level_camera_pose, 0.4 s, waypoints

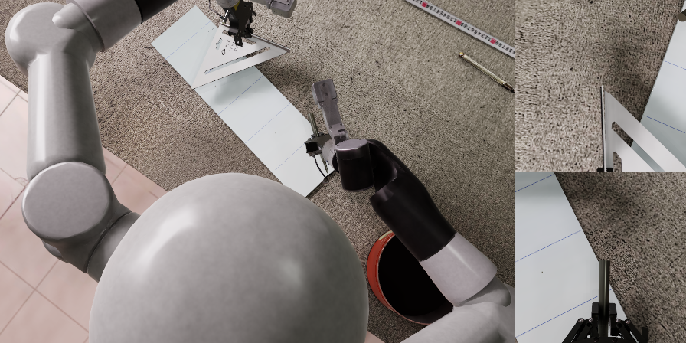R 144 974 230, -12 90 42, 97 0 26, 12. L -23 964 491, 27 96 -11, -38 0 -92, 4. Camera 1023, 0 99 15, 100 0 0
R536743308488590542597500526012 L494741373527596489462500408004

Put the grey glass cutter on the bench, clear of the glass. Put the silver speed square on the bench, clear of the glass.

R560743307492590542598500518000 L502741378530595502509500400000
